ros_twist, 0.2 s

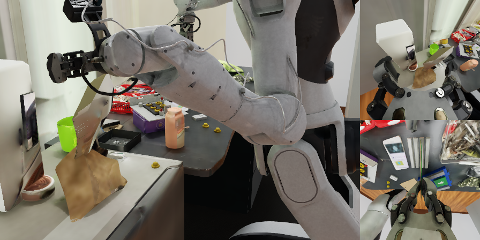R 475 -461 189, -1 7 -100, -3 -100 -7, 3. L 361 445 356, 89 -39 -25, -40 -92 -1, 120. Camera -169 1136 543, 36 -86 -35, -92 -39 -1

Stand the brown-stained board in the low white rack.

right_twist: {linear: {x: 0.009, y: -0.018, z: -0.015}, angular: {x: -0.23, y: 0.02, z: -0.01}}
right_gripper: {position: 0.000}
left_twist: {linear: {x: 0.000, y: 0.000, z: 0.000}, angular: {x: 0.00, y: 0.00, z: 0.00}}
left_gripper: {position: 0.120}
